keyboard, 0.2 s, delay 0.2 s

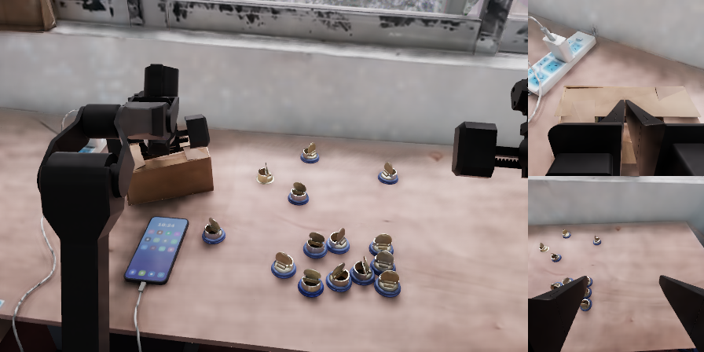R 323 344 497, 14 64 75, 98 -1 -17, 85. L -215 515 815, -23 63 74, 96 0 30, 1. Camera 623, 0 59 81, 100 0 0

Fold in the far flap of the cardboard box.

L> d11 r23 s31 z62
